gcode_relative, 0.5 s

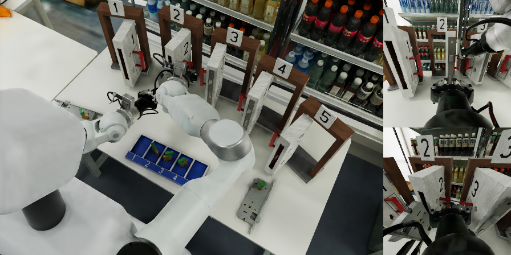R 748 100 166, 83 24 -50, 28 -96 0, 16. L 625 163 114, 94 -7 -34, -7 -100 0, 20. Camera -13 -343 1179, 44 25 -86, 50 -87 0

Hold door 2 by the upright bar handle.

T1 G91 G1 X0.0 Y0.0 Z0.0 A0.0 B0.0 C0.0 S10.1
T2 G91 G1 X11.5 Y-0.6 Z2.2 A0.1 B1.8 C0.0 S0.0
